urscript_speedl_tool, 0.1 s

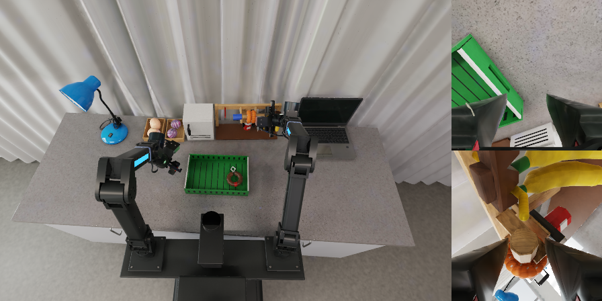R 172 923 729, -60 54 59, 2 74 -67, 44. L -253 975 484, 13 97 22, -86 0 51, 49. Camera 1094, 0 86 50, 100 0 0

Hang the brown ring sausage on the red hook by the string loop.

speedl(in_tool([-0.023, 0.007, -0.127, -0.09, 0.01, 0.17]), a=5) # right
rq_move(116) # right
speedl(in_tool([0.000, 0.000, 0.000, 0.00, 0.00, 0.00]), a=5) # left
rq_move(103) # left
